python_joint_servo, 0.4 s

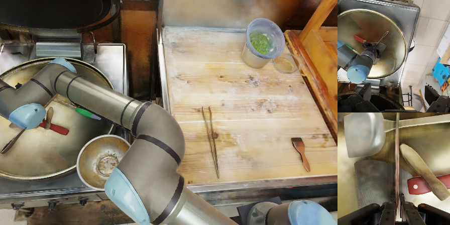R joints 137 -16 26 -107 -94 -91, 541 346 26, 12 3 -99, -65 -75 -10, 7. L joints 73 -127 112 -105 -82 -14, 376 476 493, 50 1 -87, -1 100 0, 87. Camera 79 1 830, 45 -21 -87, -23 -97 12
right.servo_j([2.395, -0.275, 0.460, -1.873, -1.647, -1.590])
right.gripper.move(0.007)
left.servo_j([1.281, -2.212, 1.957, -1.827, -1.433, -0.246])
left.gripper.move(0.087)

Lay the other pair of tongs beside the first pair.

right.servo_j([2.393, -0.344, 0.509, -1.851, -1.647, -1.588])
right.gripper.move(0.000)
left.gripper.move(0.088)
